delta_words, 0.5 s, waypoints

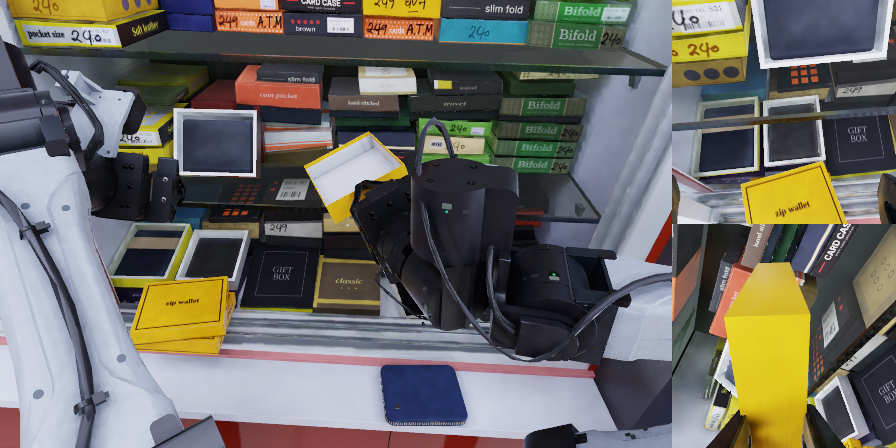R 45 239 418, -30 7 95, 41 91 6, 26. L -231 246 442, 6 53 85, 99 4 -9, 98. Camera 538, 1 55 83, 100 -2 0

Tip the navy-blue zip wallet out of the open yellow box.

R right 21 down 38 away 37 tipaway 2 cw 18 tipleft 28 close 3 L right 0
